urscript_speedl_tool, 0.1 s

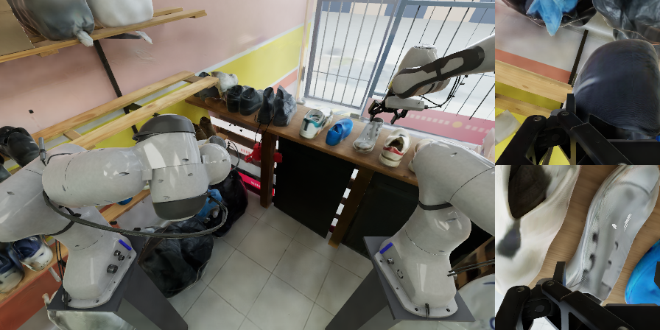R 603 582 910, -2 99 16, -97 -6 23, 89. L -281 775 812, -45 80 39, -39 22 -89, 68. Camera 720, -3 67 74, 100 4 0

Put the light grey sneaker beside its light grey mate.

speedl(in_tool([0.000, 0.032, 0.005, 0.07, -0.03, 0.45]), a=5) # right
rq_move(0) # right
speedl(in_tool([-0.015, 0.142, -0.033, -0.31, 0.28, -0.08]), a=5) # left
rq_move(132) # left
